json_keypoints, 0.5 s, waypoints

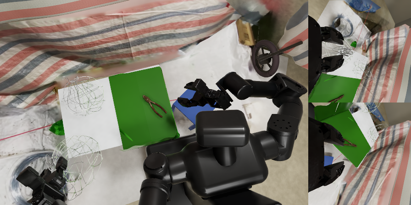R 335 5 216, 49 50 -71, 71 -70 0, 64. L 119 658 334, 55 26 -80, 45 -89 1, 42. Camera 78 220 1216, 23 -6 -97, -24 -97 0
{"right": {"points": [275.9, -55.7, 301.7, 305.0, 34.1, 216.5, 365.0, -24.8, 216.5]}, "left": {"points": [53.2, 626.6, 429.5, 132.4, 630.7, 334.3, 104.9, 686.0, 333.8]}}

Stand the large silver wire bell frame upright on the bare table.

{"right": {"points": [276.0, -55.8, 301.7, 304.6, 34.3, 216.5, 365.3, -25.1, 216.3]}, "left": {"points": [136.9, 632.2, 427.5, 208.8, 614.0, 332.6, 210.9, 633.9, 332.6]}}
